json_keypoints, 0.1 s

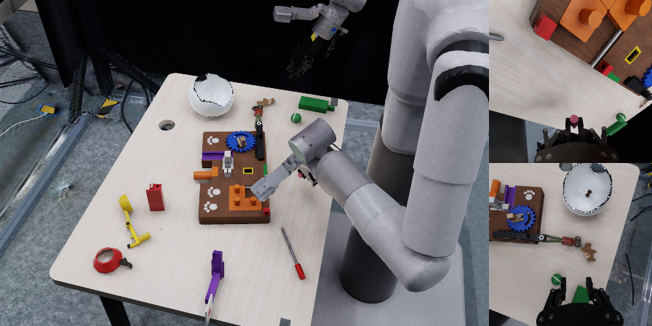R 309 -302 152, 47 17 -87, 34 -94 0, 34. L 224 -5 65, 7 -47 -88, 76 -54 35, 12. Camera 167 853 984, 17 -67 -72, -97 -24 0
{"right": {"points": [253.6, -322.3, 256.6, 300.3, -276.6, 152.4, 318.6, -327.0, 152.3]}, "left": {"points": [215.6, 51.0, 171.1, 236.2, -13.5, 70.8, 211.8, 3.9, 59.7]}}

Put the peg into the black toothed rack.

{"right": {"points": [253.6, -322.3, 256.4, 300.3, -276.5, 152.3, 318.7, -327.0, 152.2]}, "left": {"points": [221.2, 38.5, 177.6, 242.1, -24.5, 77.2, 229.2, -11.9, 68.6]}}
